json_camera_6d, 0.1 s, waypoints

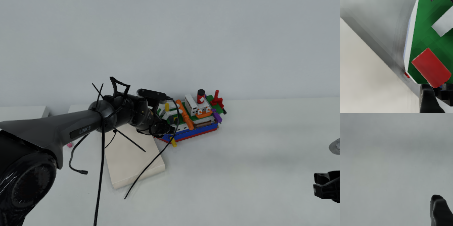R 320 133 430, -3 10 99, 100 -8 3, 21. L -39 52 650, 20 27 94, 93 25 -27, 30. Camera 585, -3 -68 -73
{"right": {"position": [0.320, 0.133, 0.430], "rotation": [-0.081, -0.992, 0.097, 0.996, -0.078, 0.035], "gripper": 0.021}, "left": {"position": [-0.039, 0.052, 0.650], "rotation": [0.312, -0.928, 0.203, 0.929, 0.253, -0.270], "gripper": 0.030}}

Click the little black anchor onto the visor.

{"right": {"position": [0.320, 0.133, 0.429], "rotation": [-0.073, -0.993, 0.092, 0.997, -0.070, 0.036], "gripper": 0.021}, "left": {"position": [-0.048, 0.048, 0.629], "rotation": [0.319, -0.926, 0.199, 0.925, 0.258, -0.280], "gripper": 0.031}}
